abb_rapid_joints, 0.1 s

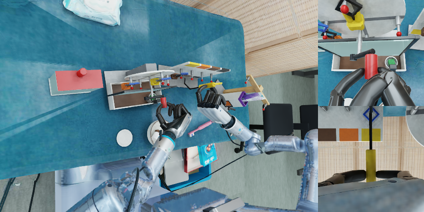R joints 64 -77 -10 -96 -87 77 -101, 438 -66 270, 95 -3 -31, 3 100 0, 15, tips -5 100 108, -24 112 138, -25 80 84, -39 82 69, -57 80 61. L joints -53 -78 -5 -116 63 52 123, 379 57 173, 56 16 -82, 13 -99 -11, 19, tips 24 95 110, 55 111 138, 46 80 85, 53 84 62, 67 80 48. Camera 347 493 797, 4 -56 -83, -4 -83 55
T_ROB_R: MoveAbsJ [64.2,-76.8,-10.3,-96.2,-86.6,77.4,-101.2], vmax, fine, tool0;
T_ROB_R: g_MoveTo 14.5;
T_ROB_R: Set_thumb [-5.4,99.7,108.0];
T_ROB_R: Set_index [-24.0,111.9,137.6];
T_ROB_R: Set_middle [-24.7,80.4,83.7];
T_ROB_R: Set_ring [-39.1,81.8,69.0];
T_ROB_R: Set_little [-56.6,79.6,61.5];
T_ROB_L: MoveAbsJ [-53.0,-77.7,-5.3,-116.1,62.9,52.5,122.7], vmax, fine, tool0;
T_ROB_L: g_MoveTo 18.7;
T_ROB_L: Set_thumb [24.2,94.8,110.5];
T_ROB_L: Set_index [55.0,111.1,137.7];
T_ROB_L: Set_middle [46.2,79.9,84.7];
T_ROB_L: Set_ring [53.2,84.3,62.1];
T_ROB_L: Set_little [66.8,80.4,48.4];

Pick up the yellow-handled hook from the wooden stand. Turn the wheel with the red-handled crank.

T_ROB_R: MoveAbsJ [64.5,-77.5,-9.4,-94.8,-85.5,76.9,-100.4], vmax, fine, tool0;
T_ROB_R: g_MoveTo 0.4;
T_ROB_R: Set_thumb [-5.7,99.5,108.7];
T_ROB_R: Set_index [-24.1,112.2,137.7];
T_ROB_L: g_MoveTo 0.0;
T_ROB_L: Set_thumb [24.2,94.8,110.4];
T_ROB_L: Set_index [54.9,110.4,137.4];
